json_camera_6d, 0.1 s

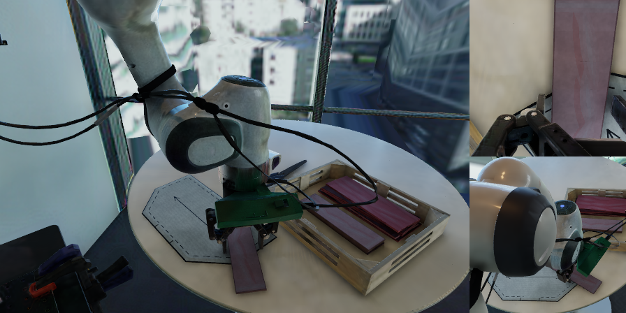R 17 188 602, 1 88 47, -99 8 -13, 70. Camera 463, -1 -88 -47
{"arm": {"position": [0.017, 0.188, 0.602], "rotation": [0.151, 0.462, -0.874, -0.988, 0.078, -0.130], "gripper": 0.070}}

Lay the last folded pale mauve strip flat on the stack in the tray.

{"arm": {"position": [0.017, 0.188, 0.602], "rotation": [0.154, 0.462, -0.873, -0.988, 0.079, -0.132], "gripper": 0.066}}
